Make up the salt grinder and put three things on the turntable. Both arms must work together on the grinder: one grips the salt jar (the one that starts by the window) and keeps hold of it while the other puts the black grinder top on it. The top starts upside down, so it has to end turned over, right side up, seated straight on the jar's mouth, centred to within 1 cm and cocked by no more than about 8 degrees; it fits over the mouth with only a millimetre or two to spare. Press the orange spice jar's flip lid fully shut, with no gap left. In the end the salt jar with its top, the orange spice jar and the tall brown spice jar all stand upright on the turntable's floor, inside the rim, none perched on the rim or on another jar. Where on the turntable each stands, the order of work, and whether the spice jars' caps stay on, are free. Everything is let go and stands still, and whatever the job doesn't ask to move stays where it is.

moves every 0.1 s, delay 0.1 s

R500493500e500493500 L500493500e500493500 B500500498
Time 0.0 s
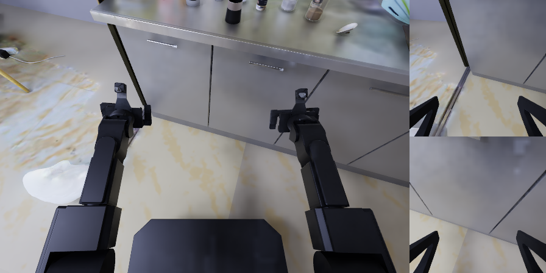C560 R574628353508552585599487498099e580606235 L439625354491550586599511504099e434606235

R502485500e500486500 L504486501e502487501
R502479500e500479500 L504479501e502480501
R501473500e500473500 L502474501e502474500
R500468501e500469501 L502469500e502470500
R500465501e500465501 L502466500e501466500
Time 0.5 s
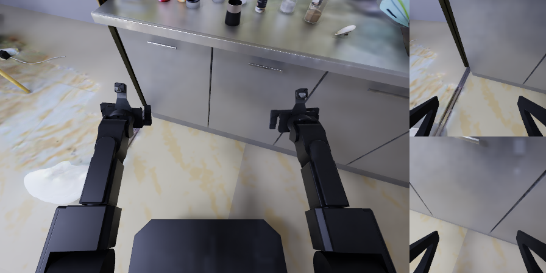C560 R572630352508553585599487498099e578607234 L436626353491550586599511504099e432607234

R501460501e500461500 L502461501e501462500
R500459501e499458500 L503459501e503458500
R500458501e499454500 L502459501e503454500
R501458501e499450499 L502459501e503450499
R501457501e499446499 L502459501e503446499
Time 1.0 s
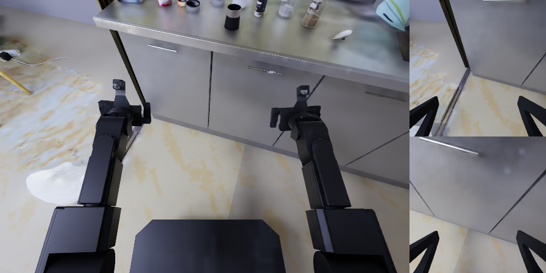C560 R574625350509553584599488497099e580606232 L440622351491551586599511504099e433606234

R502457502e498442499 L500459501e503442498
R502457502e497438499 L499459502e504439498
R502457503e495435499 L500458502e505435498
R501462503e494438499 L501464503e507438498
R501469504e493442499 L500469504e508442498
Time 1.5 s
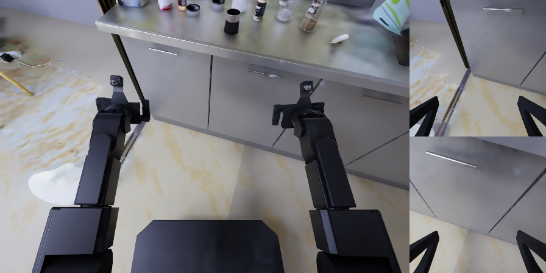C559 R571621348508553584599488498099e578606231 L436618349491551585599511504099e429606232

R501467503e493438499 L500468503e508438498
R502470503e493441499 L500471503e508441498
R501466503e493437499 L500467503e508437498
R502469503e493440499 L500470503e508440498
R501465503e493436499 L500466503e508436498
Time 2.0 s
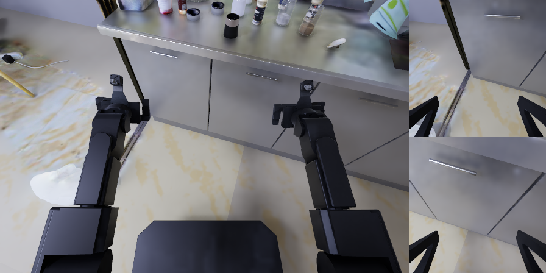C560 R571620347509553584599488498099e579604230 L437617348491551586599511504099e429605231

R502468503e493439499 L500469503e508439498
R502471504e493442499 L500472503e508442498
R502467503e492438499 L500468503e508438498
R503470503e493441499 L500472503e508441498
R502466503e492437499 L500468503e508437498
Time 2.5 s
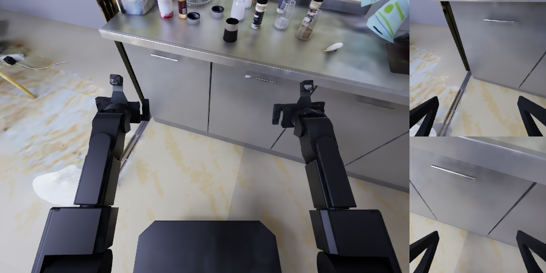C559 R575618353508553584599488498099e582603236 L440615354491551586599511504099e433603237

R502470503e492440499 L500470503e508440498
R502466503e492436499 L500466503e508436498
R502469503e493439499 L500470503e508439498
R502471503e493442499 L500472504e508442498
R502473503e492443499 L500474503e508443498
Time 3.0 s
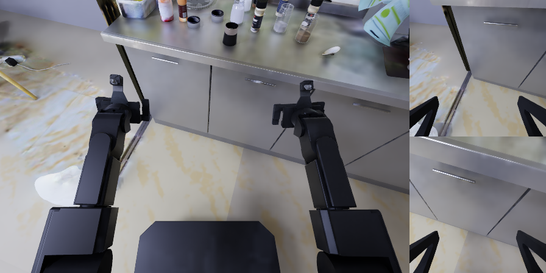C560 R575617348508553585599488498099e582602231 L440614349491550586599511504099e433603232

R502475503e493446499 L499477502e508446498
R503479502e493449499 L500480502e508449498
R503481502e493452499 L500482502e508452498
R502482501e493455499 L501484501e508455498
R502483501e493457499 L502484501e508458498
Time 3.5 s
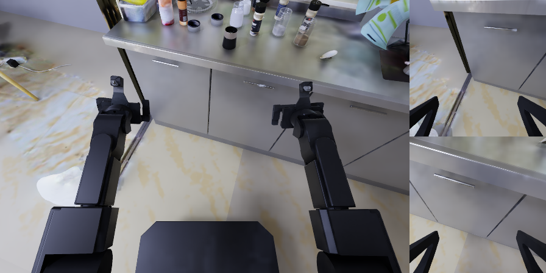C560 R573621353508552585599488498099e580605236 L438619355491549586599511504099e431605237

R502483501e494460499 L501484500e507460498
R501483500e494463499 L500484500e506463498
R500482500e494466499 L500483500e505466498
R499482500e494469499 L501484500e505469499
R499484500e495472499 L503483500e505472499
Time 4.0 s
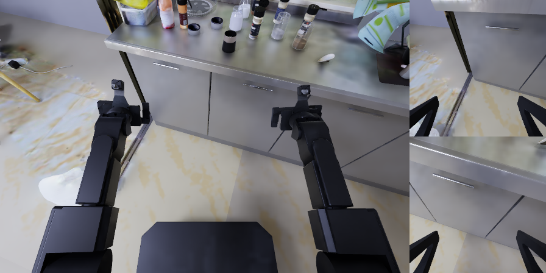C559 R573624353509552585599487498099e580604235 L437622354491550586599511504099e431605236

R500484500e497474499 L503484500e505475499
R501483500e498477499 L502483500e503477499
R500483500e499480499 L500483500e501480499
R500484500e499483499 L500484500e500483500
R499487500e499486499 L500487500e500485500
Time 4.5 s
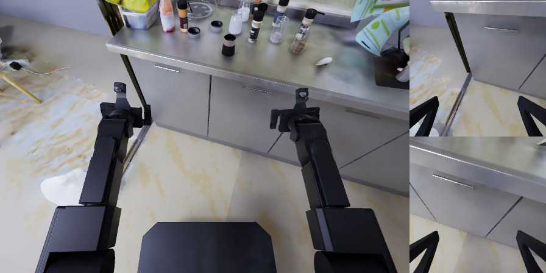C559 R579628352509552585599487497099e584606234 L443625354492550586599511503099e437607235

R499490500e499489499 L500490500e500489500
R499493500 L500492500
R499496500 L501495501
R499497501 L501496501
R499497501 L501497501
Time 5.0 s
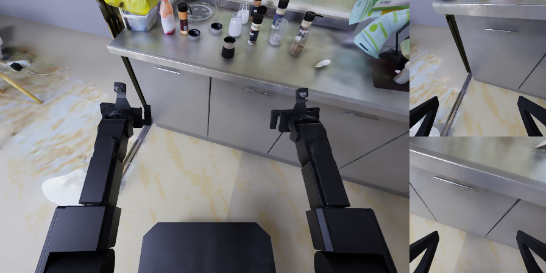C560 R575625351509553584599487498099e581603233 L439622352491551586599511504099e434604234

R499497501 L500497501
R499497501 L501496501
R499497500 L500497501
R499498500 L500497501
R499498500 L499498500
hold
L499498500
hold
R497494502501499500500e501499502
R490480509504498500500e506497508
R479460517508495500500e512493516
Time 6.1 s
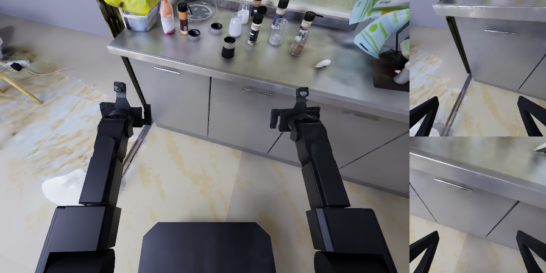C560 R574623351509551585599488497099e582602235 L439622352491550586599511504099e434604234

R463439524512490500500e519489527
R457420525515488500500e526484534
R449415517516486501500e530480538
R438417505515483501500e531476539
R433425491512481501500e531472540
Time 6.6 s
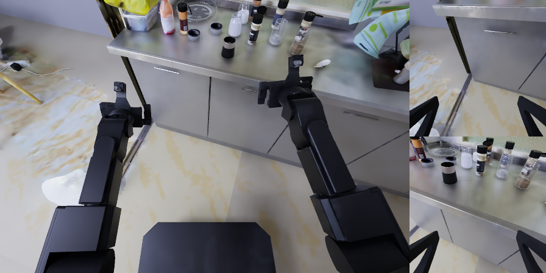C560 R550591359489532594599492514099e591596248 L439622352491550586599511504099e434604234

R432434477509479502500e531469539
R435447465505478501500e530466537
R442462455502479499500e529464534
R451476449498480498500e527463530
R461489446495481498500e525464525
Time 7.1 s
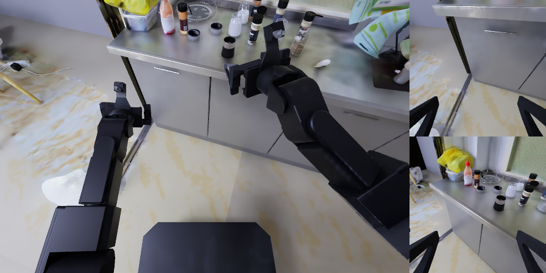C560 R520570342457528586589497546099e603582265 L439622352491550586599511504099e434604234

R474496447493483497500e523465520
R484503451492486495500e520469516
R492505459493489495500e517473512
R496506469494492496500e513479509
R501504482497496496500e509486504
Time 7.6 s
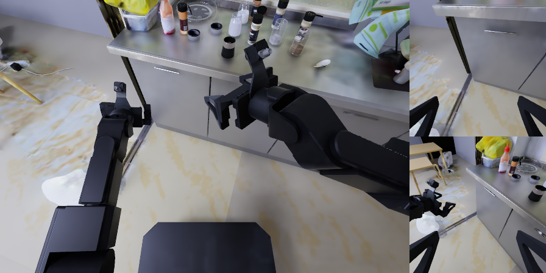C560 R511572320441540570577501564099e610571273 L439622352491550586599511504099e434604234

R503501493499498498500e506491502
R504500499
R505500502
R504500502
R504500502
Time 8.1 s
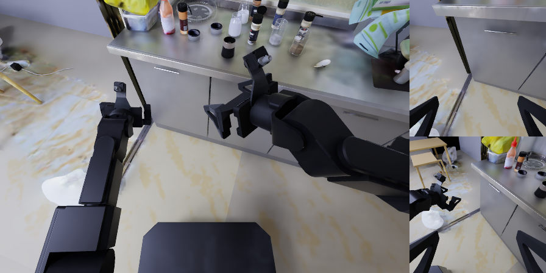C560 R511572318440542568576502565099e612569273 L439622352491550586599511504099e434604234

R504500501
R504500501
R502500501
hold
hold
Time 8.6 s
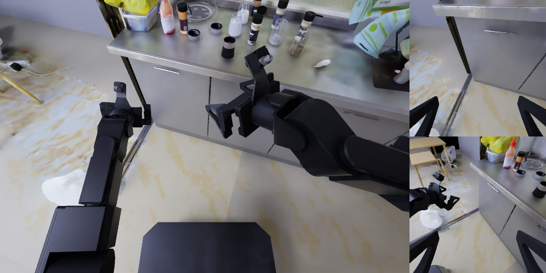C560 R512572318441542569576500565099e612568274 L439622352491550586599511504099e434604232

L501498497500501498500e500499497
L502495489499503494500e499500489
L503488477499506490500e498501477
L502482462499509488500e497501463
L503471450501512487500e497499454
L503456444504514489500e496497450
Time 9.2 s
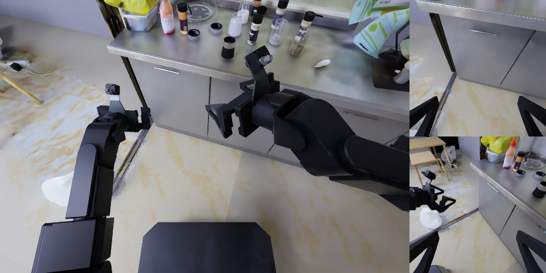C560 R512572318441542569576500565099e612568274 L445615340516550585599490488099e434604222

L502444438507516494500e494493448
L504438433510518499500e493490448
L506438431512518503500e494488449
L508444433511517507500e495486454
L509454441510515509500e495487462
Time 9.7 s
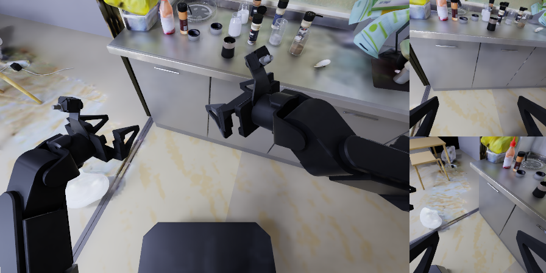C560 R512572318441542569576500565099e612568274 L452587308547536580588489454099e433601201

L508465454509512509500e495488471
L505480471505507507500e497491481
L500493487501502504500e497495491
L499499495
L498501497
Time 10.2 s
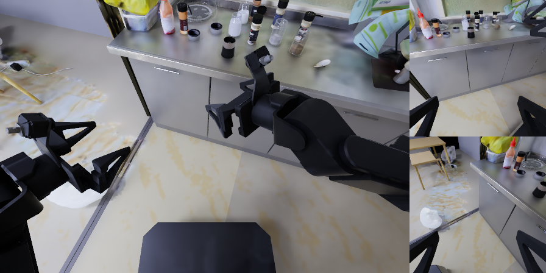C560 R512572318441542569576500565099e612568274 L455577296553533578583501444099e433598191

L498501497
L498501498
L498502498
L498501498
hold
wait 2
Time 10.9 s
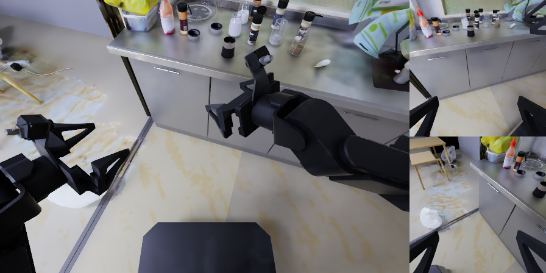C560 R512572318441542569576500565099e612568274 L454578295553535578582501443099e432597191

hold
B505502498
B509504496
B514506495
B518507494
B519508494
B520508494
B519508494
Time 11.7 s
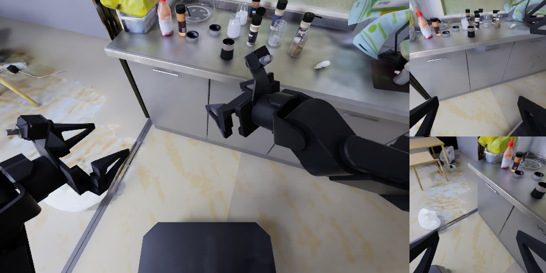C560 R514576319442542570577500564099e614572273 L456582296554535577582501442099e432601192

B519508494
B519508494
B519508493
B519508493
B520508493
